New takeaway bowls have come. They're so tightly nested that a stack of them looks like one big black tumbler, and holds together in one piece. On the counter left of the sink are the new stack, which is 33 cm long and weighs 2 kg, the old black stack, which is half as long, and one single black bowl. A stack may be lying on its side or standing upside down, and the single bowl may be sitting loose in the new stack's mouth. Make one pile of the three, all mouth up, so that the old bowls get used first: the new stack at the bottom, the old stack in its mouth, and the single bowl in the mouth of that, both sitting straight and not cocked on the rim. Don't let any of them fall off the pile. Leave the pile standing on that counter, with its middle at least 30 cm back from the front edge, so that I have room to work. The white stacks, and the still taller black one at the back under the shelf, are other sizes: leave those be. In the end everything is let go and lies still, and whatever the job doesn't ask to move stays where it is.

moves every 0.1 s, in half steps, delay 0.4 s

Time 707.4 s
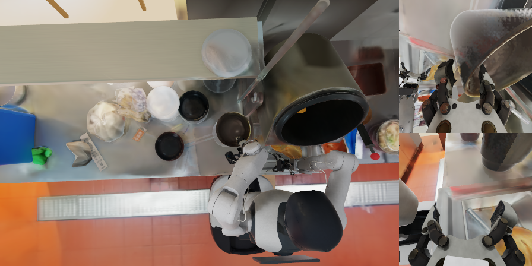C586 R613878229406533508508500600122e681779236 L560825260485596525448471581055e528719194

L498512487
L501508491
L500504496
L499502497
hold
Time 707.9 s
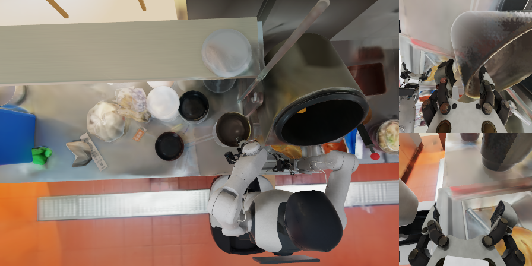C586 R613878229406533508508500600122e681779236 L559826259485596524449472581055e528719194

hold
L500502500500500500460
L500502500500500500460
L500500500500500500460
L501500498500500500476
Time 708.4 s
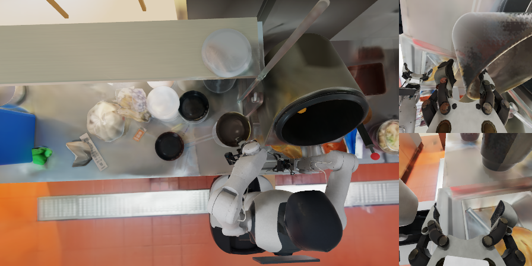C586 R613878229406533508508500600122e681779236 L560826258485596523448473581055e528719194

L500500500500500500478
L498500499500500500478
L498500499500500500478
hold
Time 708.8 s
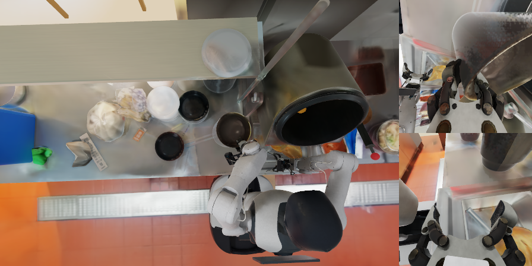C586 R613878229406533508508500600122e681779236 L560827258485596523448473581023e528719194

hold
L500494500
L500490500
L499478502
L499468506
L496464526
L494464541507500500490
L490472550507500500482
L490478557509500501482
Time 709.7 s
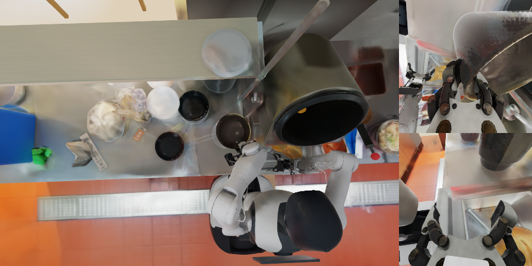C586 R613878229406533508508500600122e681779236 L559826256485597520448476582022e527719194

L489480556509498501482
L489480548507500500490
L494482541507500500490
L496480533507500500490
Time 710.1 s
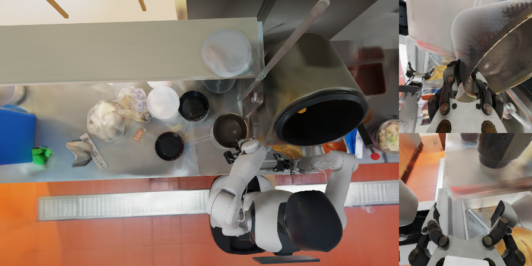C586 R613878229406533508508500600122e681779236 L558824260486597519449476583019e527719194

L497480531507500500490
L496480533507500500490
L494480536509498501490
L494478536509498501490
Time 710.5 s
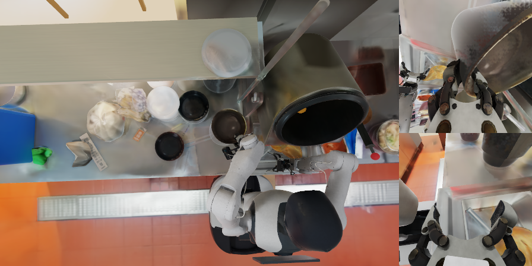C586 R613878229406533508508500600122e681779236 L556824265486597519449476582019e527720197

L495478535508500503490
L497480531506500501490
L499480525507500500490
L499480521507500500490
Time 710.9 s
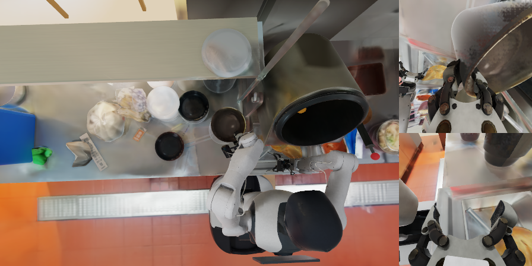C586 R613878229406533508508500600122e681779236 L555824267486597519448476582019e527721198

L499480521507500500490
L500480519509500501490
L499478521509500501490
L501480517506500501490
